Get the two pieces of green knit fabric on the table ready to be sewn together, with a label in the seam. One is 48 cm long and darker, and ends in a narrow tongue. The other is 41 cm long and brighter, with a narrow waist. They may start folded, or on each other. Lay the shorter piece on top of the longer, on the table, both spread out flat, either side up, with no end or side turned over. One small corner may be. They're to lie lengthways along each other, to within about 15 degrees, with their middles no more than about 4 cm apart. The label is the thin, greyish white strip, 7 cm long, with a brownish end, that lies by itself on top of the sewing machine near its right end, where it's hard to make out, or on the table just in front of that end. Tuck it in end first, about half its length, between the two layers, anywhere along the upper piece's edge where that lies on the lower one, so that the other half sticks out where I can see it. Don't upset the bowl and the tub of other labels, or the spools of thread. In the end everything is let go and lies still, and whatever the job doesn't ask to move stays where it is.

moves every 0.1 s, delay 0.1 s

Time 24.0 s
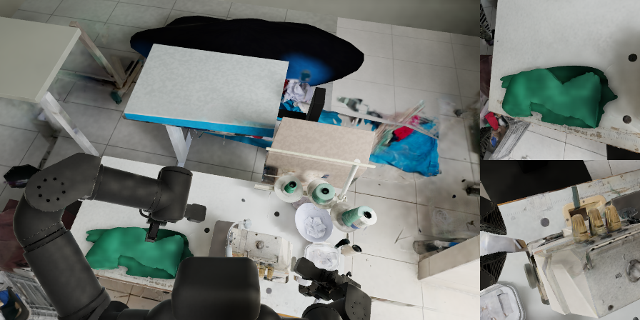C563 R553798283473595514547500588022e584720194 L423759326461592505492502400095e404643306

R501488507501497500500
R500487507500496500500
R501485509501497500500e502505507
R501485510501497500500e501506506
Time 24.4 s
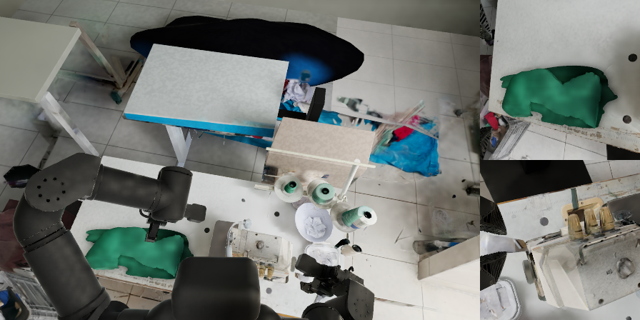C563 R554794285473595513544500590022e586720196 L423759326461592505492502400095e404643306

R500486510501497500500
R501485510501497500500
R501485509501497500500
R501490506
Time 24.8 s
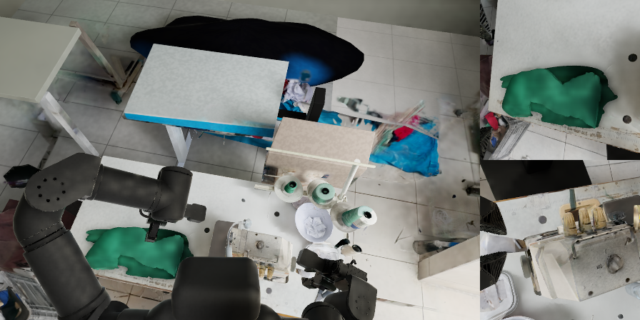C563 R554788288472595513541500591022e588722199 L423759326461592505492502400095e404643306

R498492507
R494492509
R492490512500498500500
R492490513
